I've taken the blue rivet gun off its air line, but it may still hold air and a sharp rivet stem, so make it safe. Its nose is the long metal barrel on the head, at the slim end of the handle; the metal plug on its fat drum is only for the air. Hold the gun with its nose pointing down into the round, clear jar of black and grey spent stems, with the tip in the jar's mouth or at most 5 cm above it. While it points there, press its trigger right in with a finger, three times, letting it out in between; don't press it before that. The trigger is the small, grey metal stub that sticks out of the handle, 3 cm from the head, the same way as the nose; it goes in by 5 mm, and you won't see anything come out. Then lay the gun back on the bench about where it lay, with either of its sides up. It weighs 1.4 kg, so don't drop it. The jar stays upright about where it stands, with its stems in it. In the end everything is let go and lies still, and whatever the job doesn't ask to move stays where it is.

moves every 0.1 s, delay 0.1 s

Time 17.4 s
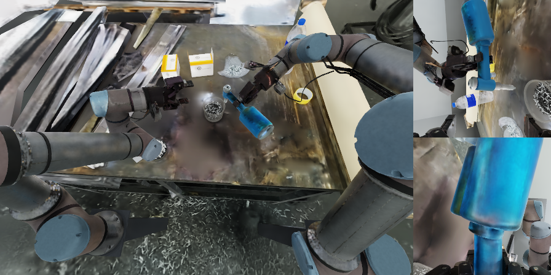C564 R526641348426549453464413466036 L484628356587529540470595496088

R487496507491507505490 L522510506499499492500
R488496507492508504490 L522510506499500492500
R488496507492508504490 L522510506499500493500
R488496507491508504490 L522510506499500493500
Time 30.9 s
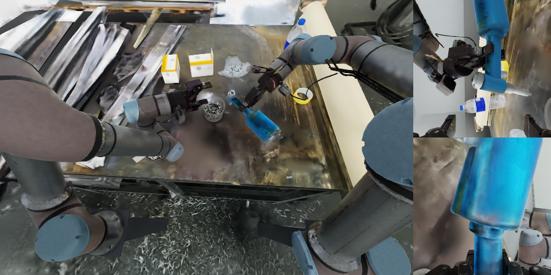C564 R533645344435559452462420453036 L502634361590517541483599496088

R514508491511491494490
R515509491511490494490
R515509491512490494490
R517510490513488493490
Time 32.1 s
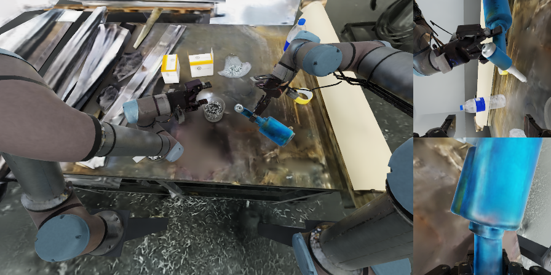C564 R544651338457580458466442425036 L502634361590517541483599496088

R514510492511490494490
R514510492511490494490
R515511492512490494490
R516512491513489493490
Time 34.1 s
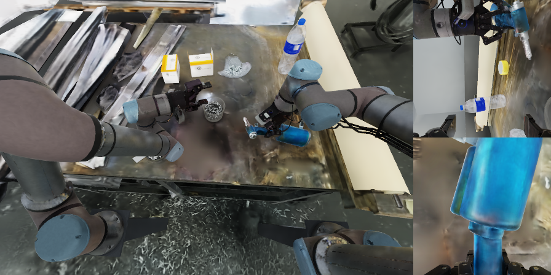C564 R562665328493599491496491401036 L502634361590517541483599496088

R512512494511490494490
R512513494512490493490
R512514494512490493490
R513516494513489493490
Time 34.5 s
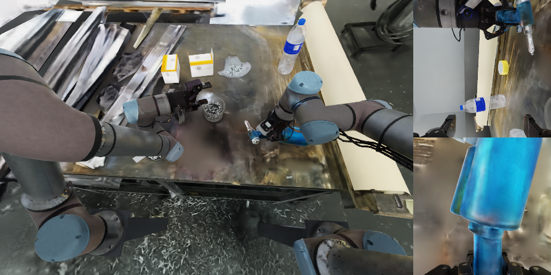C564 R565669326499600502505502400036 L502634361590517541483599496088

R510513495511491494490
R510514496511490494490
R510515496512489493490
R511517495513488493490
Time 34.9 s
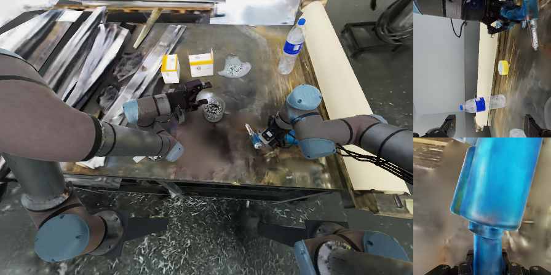C564 R568672325504599511514511401036 L502634361590517541483599496088

R509514496511490494490
R508515496509492495490
R508515497507494496490
R507516497506495497490
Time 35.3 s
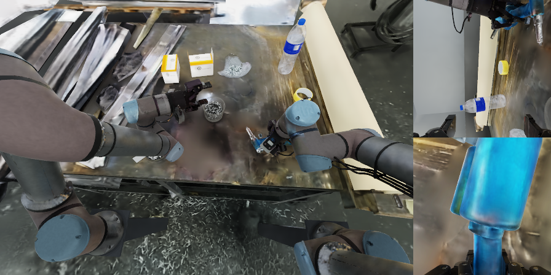C564 R570675324507598520521518404036 L502634361590517541483599496088

R507517497505496497490
R505517497503497498490
R504516498
R503515498
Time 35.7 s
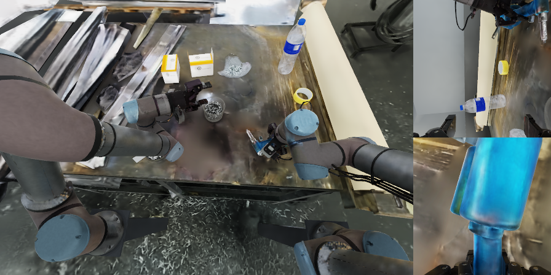C564 R572679323509597524525521406036 L502634361590517541483599496088

R503514499
R503513499
R503512500
R502510500
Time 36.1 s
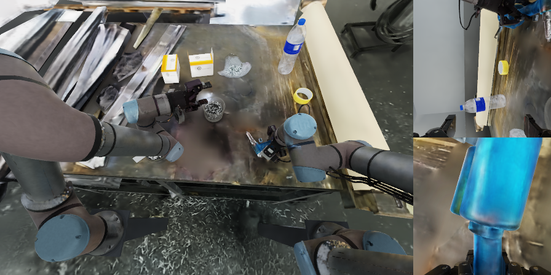C564 R572683323509597524526521406036 L502634361590517541483599496088

R502509500
R501508500
R501508500
R501507500
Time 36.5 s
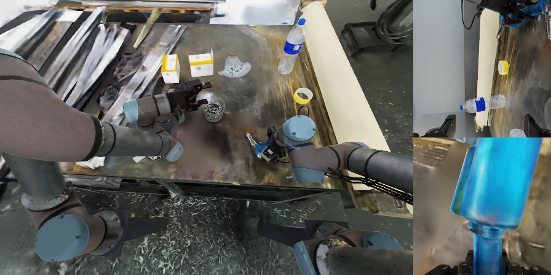C564 R572685323509597524526521406036 L502634361590517541483599496088

R501507501
R501506501
R501505501
R500505500
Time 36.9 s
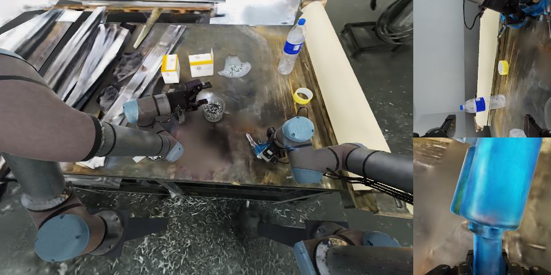C564 R573686323509597524526521406036 L502634361590517541483599496088

R500505500
R500505500
R500505500
R500505500
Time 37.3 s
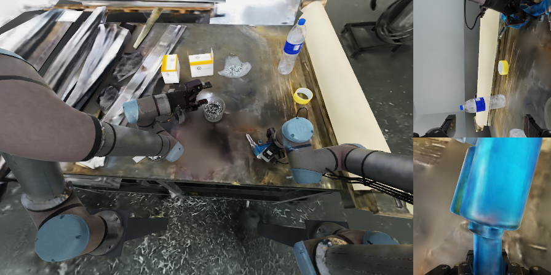C564 R573687322509597524526521406036 L502634361590517541483599496088

R500505501
R500505501
R500505501
R500504500
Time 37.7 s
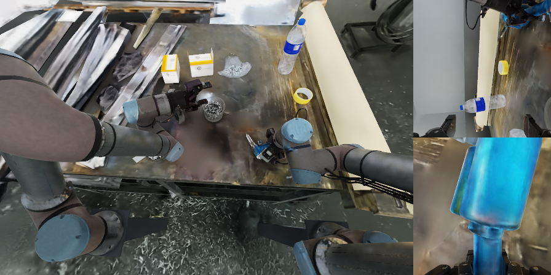C564 R573688323509597524526521406036 L502634361590517541483599496088

R501504500
R501503500
R500502500
hold
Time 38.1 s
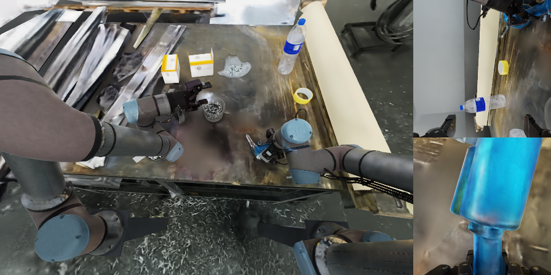C564 R573689322509597524526521406036 L502634361590517541483599496088

hold
hold
R500501500500500500534
R501501500500500500534
R500501500500500500534
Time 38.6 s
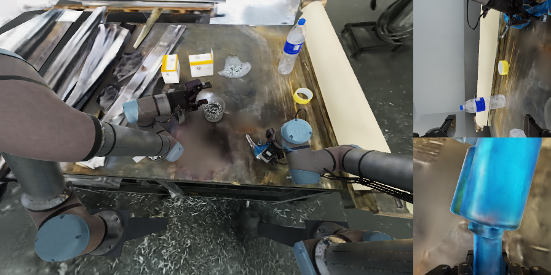C564 R573689323509597524526521406036 L502634361590517541483599496088

R500500500500500500534
R500496499500500500534
R500493497500500500518
R499487495
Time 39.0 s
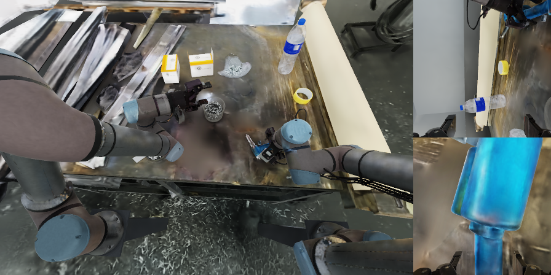C564 R573689323509597525526522406068 L502634361590517541483599496088

R498482495
R498479494
R497477494
R497476494500500500518
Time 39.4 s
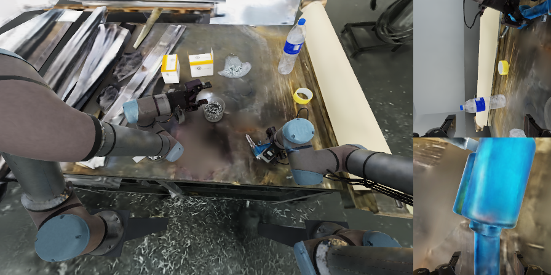C564 R572686322509596525526522406070 L502634361590517541483599496088

R497476494500500500518
R497476494500500500518
R498476493500500500518
R498478494500500500510
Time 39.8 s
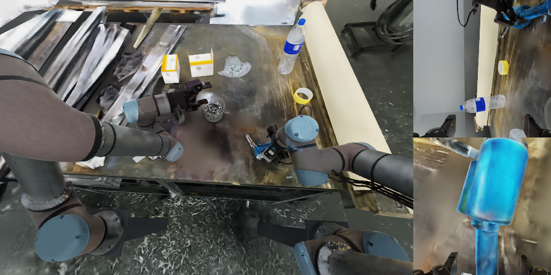C564 R572680320509596525526522406083 L502634361590517541483599496088

R498481495
R498486496
R499491498
R499494498
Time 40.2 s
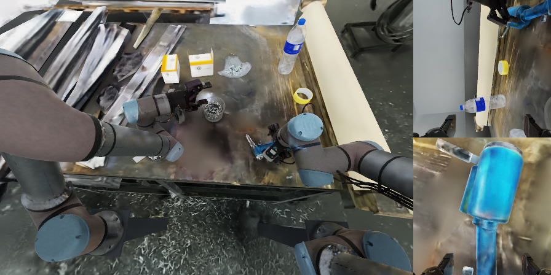C564 R572676319509596525526522406087 L502634361590517541483599496088

R499497499
R499498499
hold
hold
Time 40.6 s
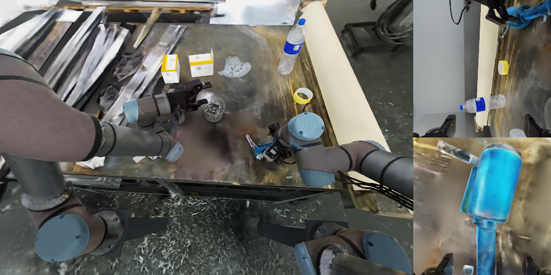C564 R571675319509596525526522406087 L502634361590517541483599496088

hold
hold
hold
hold
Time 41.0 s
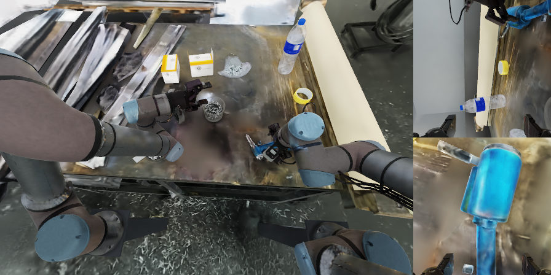C564 R571674319509596525526522406087 L502634361590517541483599496088

hold
hold
hold
hold
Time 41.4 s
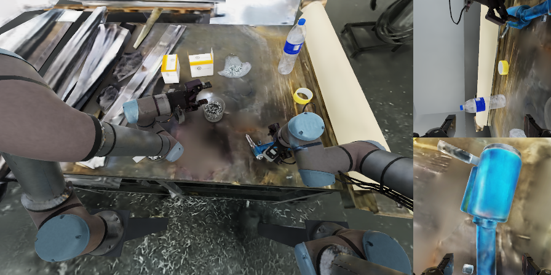C564 R571674319509596525526522406087 L502634361590517541483599496088

hold
hold
hold
hold
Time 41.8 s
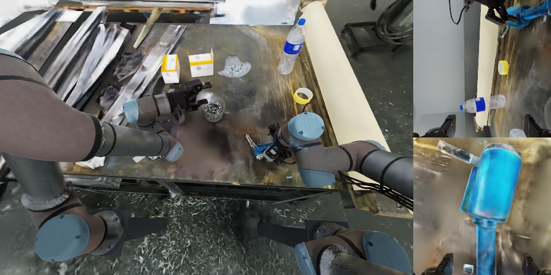C564 R571674319509596525526522406087 L502634361590517541483599496088

done
